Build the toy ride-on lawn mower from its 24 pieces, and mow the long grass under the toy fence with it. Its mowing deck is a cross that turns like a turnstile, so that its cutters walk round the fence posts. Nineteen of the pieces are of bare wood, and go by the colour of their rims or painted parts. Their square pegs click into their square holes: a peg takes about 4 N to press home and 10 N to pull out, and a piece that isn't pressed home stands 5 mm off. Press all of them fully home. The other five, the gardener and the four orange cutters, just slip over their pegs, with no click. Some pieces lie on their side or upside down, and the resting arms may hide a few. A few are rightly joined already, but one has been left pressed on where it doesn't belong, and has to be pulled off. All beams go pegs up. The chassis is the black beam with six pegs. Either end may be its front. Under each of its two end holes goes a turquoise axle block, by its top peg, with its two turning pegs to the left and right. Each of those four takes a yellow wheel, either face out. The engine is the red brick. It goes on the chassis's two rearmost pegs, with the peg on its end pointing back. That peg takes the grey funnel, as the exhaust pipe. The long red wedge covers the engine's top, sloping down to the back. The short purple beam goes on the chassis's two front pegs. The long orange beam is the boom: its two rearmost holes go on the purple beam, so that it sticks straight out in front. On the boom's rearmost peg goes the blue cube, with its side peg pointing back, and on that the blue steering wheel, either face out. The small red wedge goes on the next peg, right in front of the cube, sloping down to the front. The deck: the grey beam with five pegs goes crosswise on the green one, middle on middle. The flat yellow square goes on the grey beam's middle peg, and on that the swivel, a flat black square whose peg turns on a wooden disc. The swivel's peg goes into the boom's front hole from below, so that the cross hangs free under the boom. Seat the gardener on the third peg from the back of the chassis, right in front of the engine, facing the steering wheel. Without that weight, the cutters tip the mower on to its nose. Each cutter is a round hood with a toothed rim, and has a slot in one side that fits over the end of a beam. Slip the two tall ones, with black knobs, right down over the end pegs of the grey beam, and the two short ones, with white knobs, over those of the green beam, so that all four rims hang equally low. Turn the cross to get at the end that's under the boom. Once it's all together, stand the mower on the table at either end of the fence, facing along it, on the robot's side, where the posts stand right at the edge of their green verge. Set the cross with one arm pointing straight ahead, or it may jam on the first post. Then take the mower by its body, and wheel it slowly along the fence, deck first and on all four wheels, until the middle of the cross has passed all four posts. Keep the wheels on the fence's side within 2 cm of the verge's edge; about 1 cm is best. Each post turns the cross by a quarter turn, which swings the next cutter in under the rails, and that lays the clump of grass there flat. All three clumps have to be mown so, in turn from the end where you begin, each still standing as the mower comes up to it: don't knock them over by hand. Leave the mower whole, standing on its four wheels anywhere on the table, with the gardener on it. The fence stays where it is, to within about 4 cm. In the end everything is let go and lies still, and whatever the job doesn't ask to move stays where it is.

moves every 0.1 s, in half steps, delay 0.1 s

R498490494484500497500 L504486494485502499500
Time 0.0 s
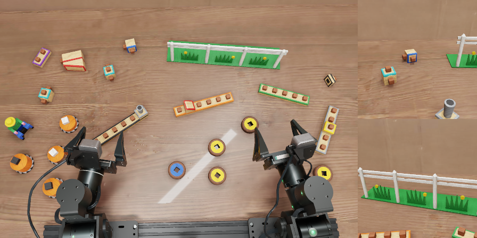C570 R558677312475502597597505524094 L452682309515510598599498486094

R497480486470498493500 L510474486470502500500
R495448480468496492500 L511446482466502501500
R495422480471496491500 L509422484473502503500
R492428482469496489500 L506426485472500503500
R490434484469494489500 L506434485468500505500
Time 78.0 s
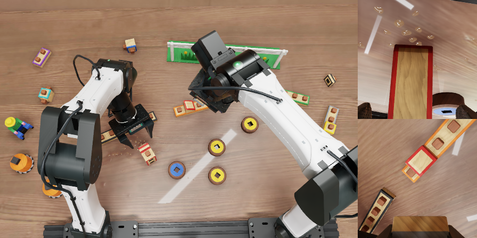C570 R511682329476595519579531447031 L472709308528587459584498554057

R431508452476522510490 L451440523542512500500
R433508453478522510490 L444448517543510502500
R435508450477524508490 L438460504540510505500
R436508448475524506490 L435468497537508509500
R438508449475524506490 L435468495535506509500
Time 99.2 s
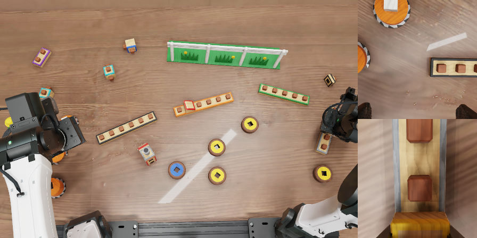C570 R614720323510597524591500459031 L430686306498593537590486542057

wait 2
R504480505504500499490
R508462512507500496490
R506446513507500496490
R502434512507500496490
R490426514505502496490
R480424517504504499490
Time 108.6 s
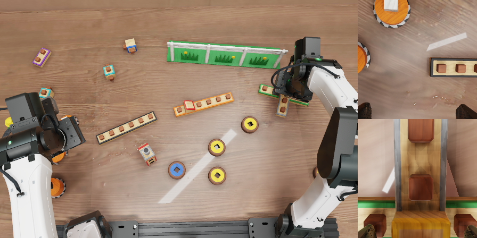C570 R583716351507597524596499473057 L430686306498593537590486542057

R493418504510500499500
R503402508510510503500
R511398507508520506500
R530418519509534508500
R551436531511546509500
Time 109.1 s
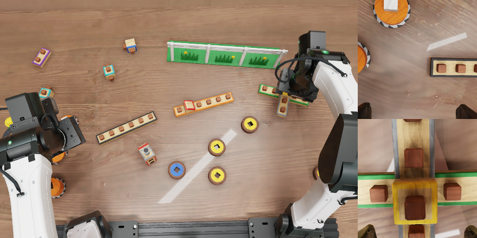C570 R584707348506598518594500466057 L430686306498593537590486542057

R566452539510552509500
R568472538505554509500
R569488534501552510500
R568488532501552510500
R572484532504554511500
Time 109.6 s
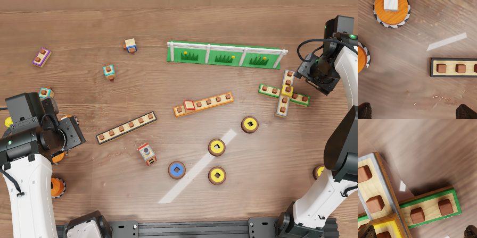C570 R598702354507598517578505437057 L430686306498593537590486542057

R572484532504554511500
R574486530503554509500
R571488529503552509500
R550488523504538505500
R542488519504534505500
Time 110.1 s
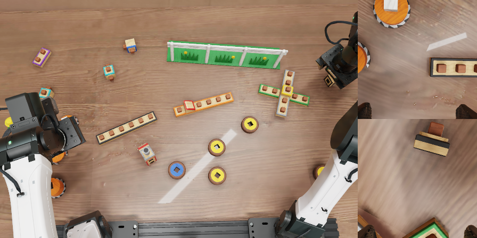C570 R613702358506599513553508416057 L430686306498593537590486542057

R536488517504528505500
R537490517503528503500
R536492513503524503500
R525490511503518501500
R516494509504512501500
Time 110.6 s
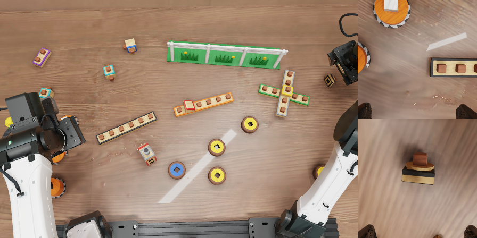C570 R619702360505599512539509409057 L430686306498593537590486542057

R511500509504508501500
R509506508502506499500
R511512507502506499500
R509514508502506499500
R508510504
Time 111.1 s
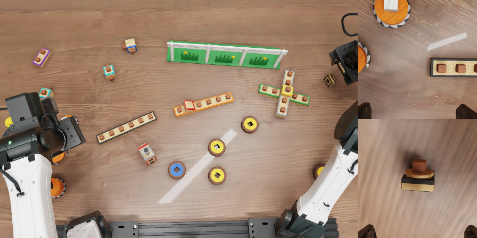C570 R620703361505599513537510408057 L430686306498593537590486542057

R506510500
R506510498
R506510498
R505508496
R504508499
R504506499
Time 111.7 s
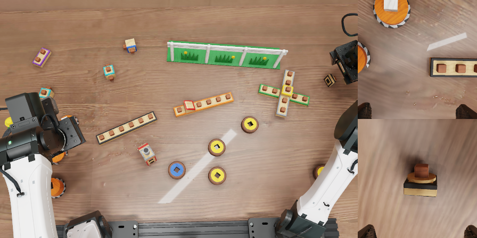C570 R620704362505599513536511407057 L430686306498593537590486542057

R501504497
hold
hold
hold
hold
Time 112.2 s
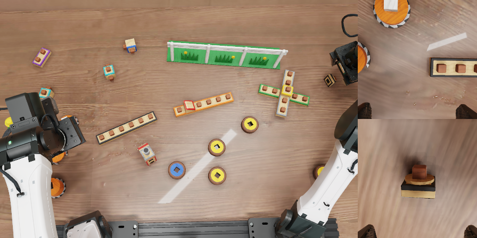C570 R620705361505599513535510407057 L430686306498593537590486542057

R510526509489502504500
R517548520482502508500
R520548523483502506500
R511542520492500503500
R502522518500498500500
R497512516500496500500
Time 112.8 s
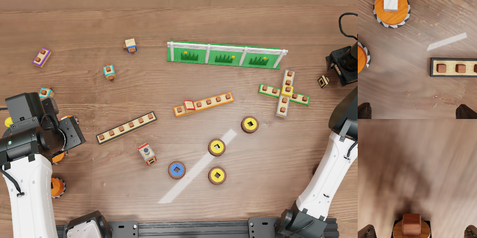C570 R622717363499600500534500406057 L430686306498593537590486542057

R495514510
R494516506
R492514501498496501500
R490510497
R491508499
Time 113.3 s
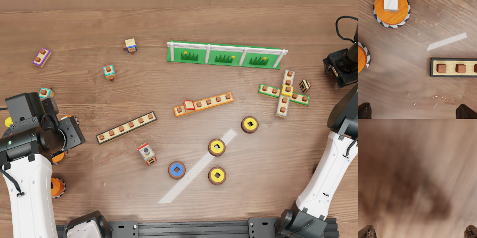C570 R622721363499600499534499406057 L430686306498593537590486542057

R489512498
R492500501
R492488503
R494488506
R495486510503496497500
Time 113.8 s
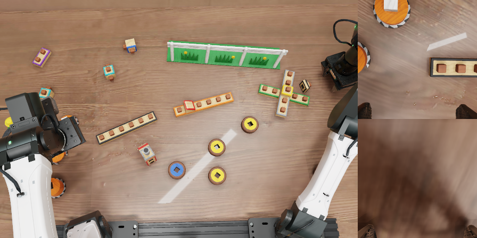C570 R622724362499600498534499406057 L430686306498593537590486542057

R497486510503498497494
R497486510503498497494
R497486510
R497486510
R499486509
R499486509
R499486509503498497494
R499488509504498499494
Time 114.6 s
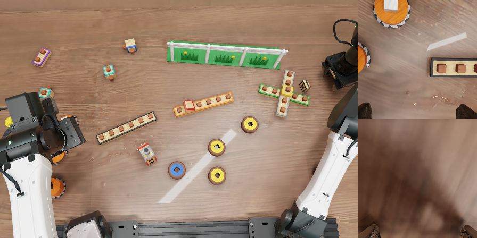C570 R622723363499600499534499406049 L430686306498593537590486542057

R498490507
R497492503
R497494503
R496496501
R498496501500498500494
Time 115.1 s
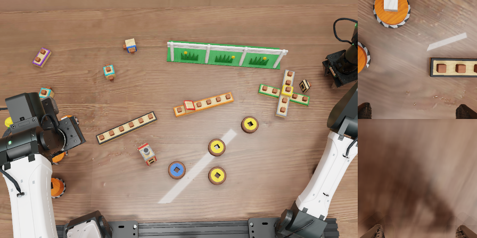C570 R622723364500600499534500406047 L430686306498593537590486542057

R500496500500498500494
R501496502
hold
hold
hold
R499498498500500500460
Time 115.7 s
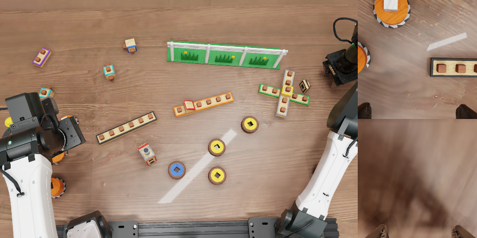C570 R622722364500600500535500406042 L430686306498593537590486542057

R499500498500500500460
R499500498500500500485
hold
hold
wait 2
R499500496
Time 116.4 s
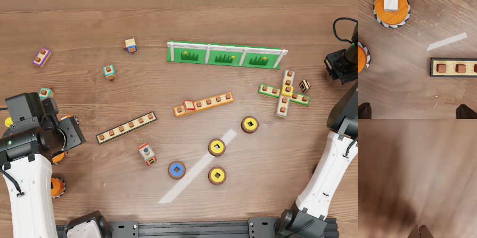C570 R622722364500600500535500406000 L430686306498593537590486542057

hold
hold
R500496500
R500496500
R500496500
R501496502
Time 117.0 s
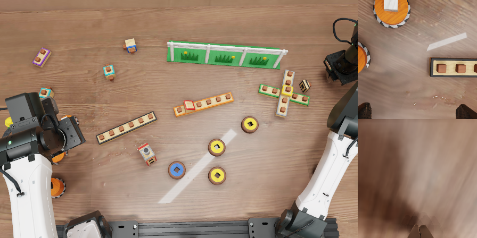C570 R622722363500600499535499406000 L430686306498593537590486542058

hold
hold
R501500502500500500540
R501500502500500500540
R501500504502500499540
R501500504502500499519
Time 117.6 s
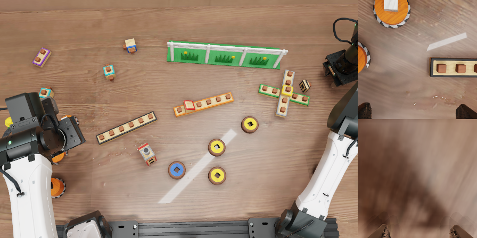C570 R622722363500600499535499406050 L430686306498593537590486542058

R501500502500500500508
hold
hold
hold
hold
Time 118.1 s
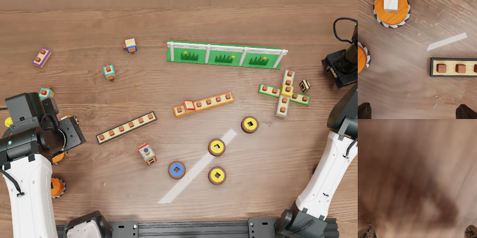C570 R622722364500600500535500406058 L430686306498593537590486542058

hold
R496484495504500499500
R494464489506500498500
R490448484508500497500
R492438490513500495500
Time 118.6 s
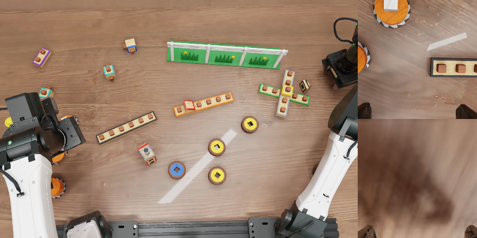C570 R622718363501600502535502406058 L430686306498593537590486542058

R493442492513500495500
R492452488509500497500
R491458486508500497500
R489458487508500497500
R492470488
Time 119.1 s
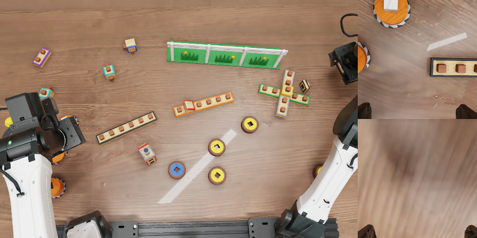C570 R621707362505599511535509407058 L430686306498593537590486542058

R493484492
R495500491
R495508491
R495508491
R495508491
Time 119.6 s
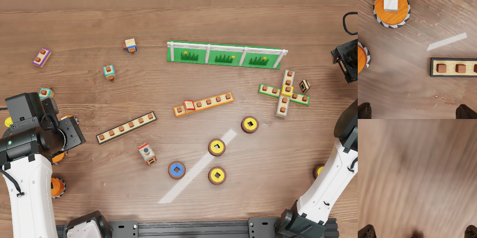C570 R621704362506599513535510407058 L430686306498593537590486542058

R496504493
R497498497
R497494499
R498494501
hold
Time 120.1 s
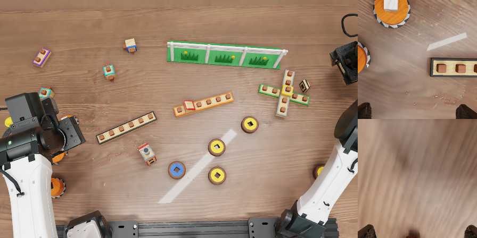C570 R621705361505599512535510407058 L430686306498593537590486542058

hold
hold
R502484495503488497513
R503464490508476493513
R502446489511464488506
